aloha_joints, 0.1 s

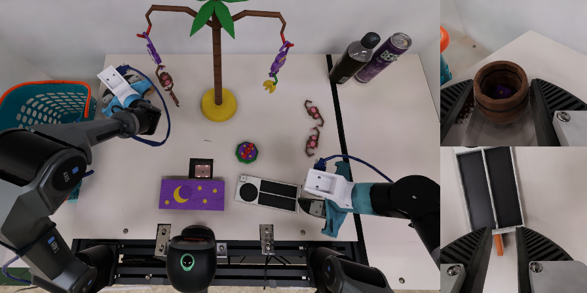R joints -16 68 -28 23 57 -96, 165 -244 49, 7 32 -94, 94 -35 -5, 24. L joints -21 129 -68 -82 -54 37, 499 305 25, 66 61 -44, 67 -74 0, 53. Camera 140 -27 583, 28 1 -96, 1 -100 -1
[-0.373, 2.243, -1.180, -1.431, -0.937, 0.641, 0.56, -0.272, 1.195, -0.490, 0.409, 0.999, -1.673, 0.25]

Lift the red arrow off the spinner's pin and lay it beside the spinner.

[-0.373, 2.243, -1.180, -1.431, -0.937, 0.641, 0.48, -0.071, 1.240, -0.613, 0.347, 0.993, -1.138, 0.30]
